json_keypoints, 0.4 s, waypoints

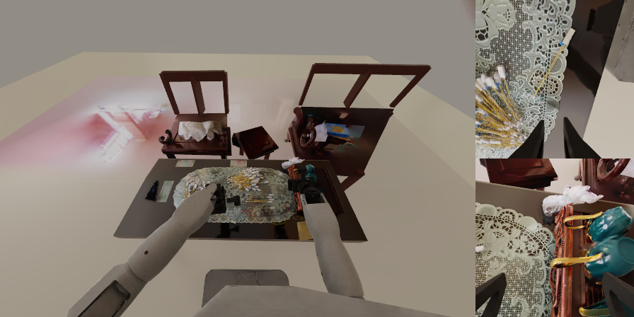R 594 -292 181, 78 -9 -62, 1 -99 16, 89. L 422 148 176, 2 -2 -100, -99 -12 -2, 18. Base. Camera 158 59 914, 63 0 -78, 1 -100 0
{"right": {"points": [500.2, -280.9, 255.0, 593.2, -238.4, 171.8, 594.3, -346.0, 189.5]}, "left": {"points": [419.8, 149.7, 295.8, 403.3, 145.4, 175.6, 440.7, 149.8, 176.2]}, "base": [0.0, 0.0, 0.000]}

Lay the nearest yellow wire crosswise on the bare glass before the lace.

{"left": {"points": [415.4, 139.9, 294.6, 394.8, 138.6, 174.8, 433.2, 141.5, 174.4]}, "base": [-0.2, -0.1, 0.000]}
